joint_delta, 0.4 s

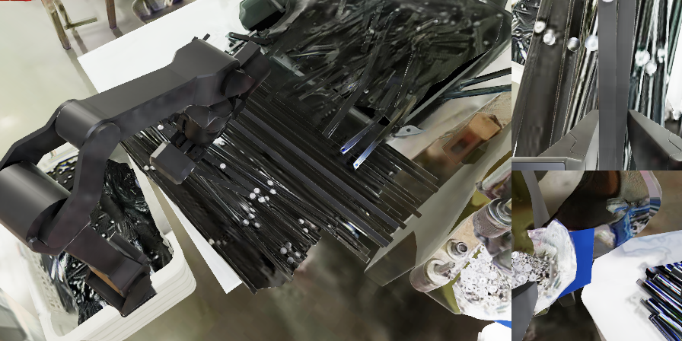R joints 1 70 74 -44 -1 0, 354 -226 276, 75 1 -66, 1 -100 -1, 86. L joints 16 90 64 -67 -19 -93, 228 356 92, -14 31 -94, 95 32 -4, 14. Camera 98 11 713, 27 34 -90, 79 -61 0

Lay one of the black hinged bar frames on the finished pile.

L498506490516502497486
